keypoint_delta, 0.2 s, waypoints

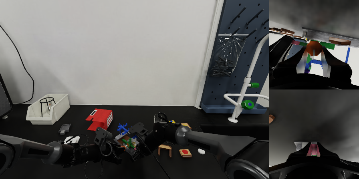R 23 491 427, -35 86 36, -71 1 -71, 12. L -65 480 437, 70 41 58, -69 20 69, 26. Camera 531, 0 39 92, 100 0 0

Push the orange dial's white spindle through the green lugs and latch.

R500500501491501491507500507 L501498501520495480484505516
